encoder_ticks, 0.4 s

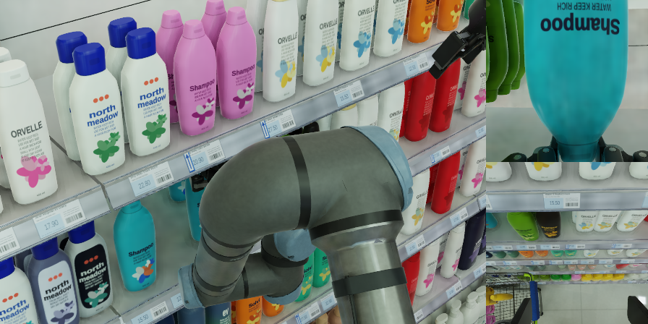R joints -72 -54 -112 -77 82 16, 377 -363 410, 47 0 -88, 0 -100 0, 87. L joints -114 -138 -102 60 110 180, 684 -44 207, 100 -7 0, 7 100 0, 34. Camera -234 593 941, 64 -52 -56, -63 -78 0
1232,1433,772,1174,2978,2229,87,754,474,892,2731,3295,4093,34

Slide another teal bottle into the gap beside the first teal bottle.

1232,1433,772,1174,2978,2229,87,784,495,808,2795,3379,4093,0
